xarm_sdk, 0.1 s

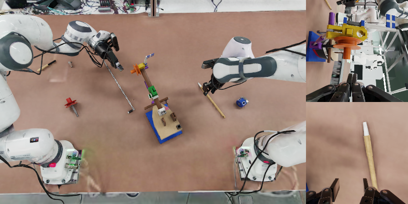R 307 -296 104, -26 14 -96, 34 -91 -23, 44. L 400 186 225, -75 -66 -1, 2 -4 100, 1. Camera -85 18 1042, 34 0 -94, -1 -100 -1
right.set_servo_cartesian([307.1, -295.8, 104.3, -166.6, 10.8, 23.2])
right.set_gripper_position(444)
left.set_servo_cartesian([400.4, 185.6, 225.0, 90.7, 2.5, -48.4])
left.set_gripper_position(6)

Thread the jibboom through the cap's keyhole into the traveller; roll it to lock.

right.set_servo_cartesian([306.2, -313.6, 102.3, -172.4, 4.5, 27.7])
right.set_gripper_position(439)
left.set_gripper_position(0)
